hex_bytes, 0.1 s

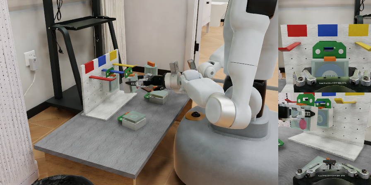R 83 552 1364, -94 29 -15, -16 0 99, 0. L -44 462 1264, -91 13 40, 40 0 92, 76. Camera 877, 0 38 92, 100 0 0

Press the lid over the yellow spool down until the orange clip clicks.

7DC7FF80C800800800FFF80080080080080080063B
